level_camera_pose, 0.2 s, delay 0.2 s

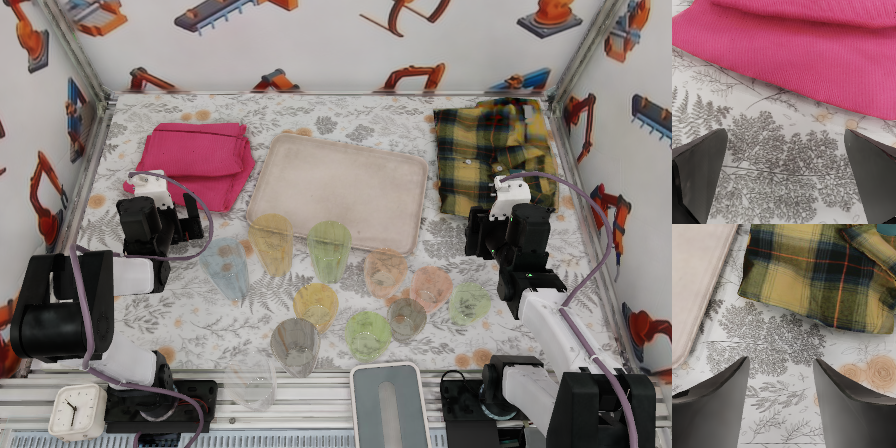R 298 857 475, -6 51 86, 100 -1 8, 52. L -344 916 534, -12 46 88, 99 0 14, 95. Camera 960, 1 87 49, 100 -1 0
R575714369494551586600499508052 L414729383488546588599500514095

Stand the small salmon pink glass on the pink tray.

R565706356472564572595506532030
